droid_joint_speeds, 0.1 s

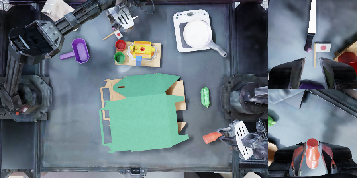R joints 80 -23 62 -32 55 -107, -147 -345 53, 9 41 -91, -88 -38 -26, 23. L joints 40 44 -33 1 92 4, 308 89 54, -13 20 -97, -83 -55 0, 25. Camera 2 4 852, 4 1 -100, 0 -100 -1

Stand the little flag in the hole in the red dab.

[0.00, 0.00, 0.00, 0.00, 0.00, 0.00, 0.89, -0.01, -0.12, 0.39, 0.01, -0.29, -0.02, 0.61]
